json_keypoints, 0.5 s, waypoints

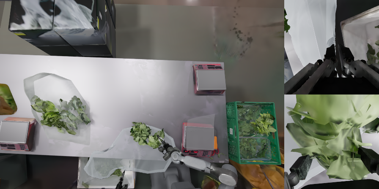R 505 167 56, 41 33 -85, 67 53 52, 87. L 203 551 21, 66 -31 -68, -62 28 -73, 10. Camera 780 316 1458, 13 -1 -99, -9 -100 0
{"right": {"points": [456.3, 127.9, 157.9, 469.7, 138.4, 27.6, 541.0, 195.5, 83.6]}, "left": {"points": [124.2, 588.7, 102.8, 194.1, 555.7, 9.9, 212.7, 547.3, 31.6]}}

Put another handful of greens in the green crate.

{"right": {"points": [457.0, 128.5, 178.5, 472.0, 140.2, 49.5, 540.0, 194.7, 102.7]}, "left": {"points": [124.0, 588.4, 102.6, 197.1, 554.1, 13.3, 209.5, 548.5, 27.9]}}
